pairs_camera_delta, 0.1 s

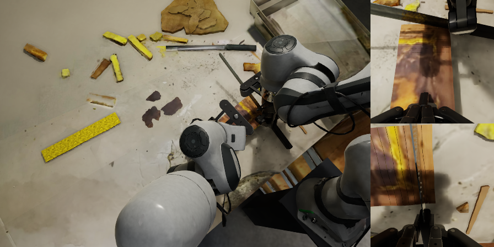R 291 -1 926, 20 52 83, 80 -58 16, 17. L 141 31 919, 35 -3 93, 64 73 -22, 1. Camera 943, 0 -31 -95

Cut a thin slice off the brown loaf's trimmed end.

R: position x=+0 y=+0 z=-1 rotation rx=-0.1 ry=-0.1 rz=+0.0 grip=-17 | L: position x=+5 y=-14 z=+5 rotation rx=+0.1 ry=+1.7 rz=-0.5 grip=-1
